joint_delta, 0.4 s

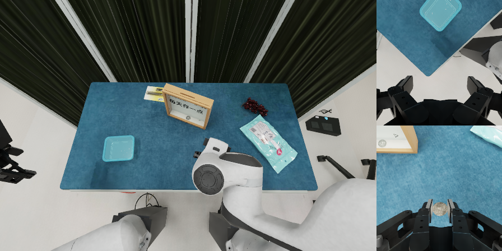R joints 79 -24 -49 -164 -70 143 63, 326 -62 136, 38 -12 -92, -30 -95 0, 24. L joints 29 -44 18 -148 11 104 33, 208 502 341, -1 -3 -100, -63 -78 3, 85. Camera 160 20 826, 40 3 -91, 9 -100 1

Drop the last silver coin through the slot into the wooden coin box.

R485491656543394343651477
